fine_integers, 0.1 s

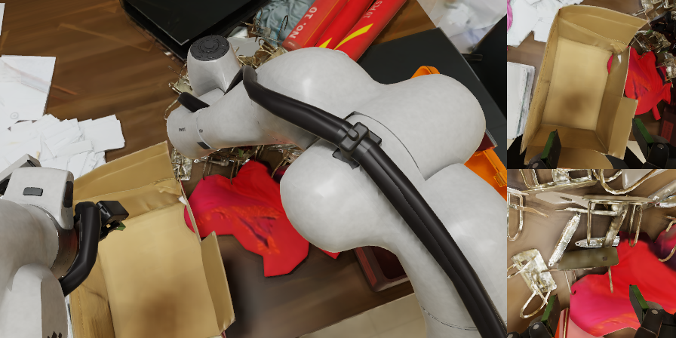R 612 -124 106, -1 0 -100, -55 -84 1, 85. L 359 137 381, 29 -14 -95, 35 -90 24, 88. Camera 73 -13 1049, 44 -15 -89, -33 -94 0
61190,-12384,10582,30059,-8949,-86,8538,35920,13709,38086,28582,5813,3791,8760

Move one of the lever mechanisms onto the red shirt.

61381,-12250,9702,30088,-8963,-42,8581,35920,13730,38083,28582,5813,3791,8722
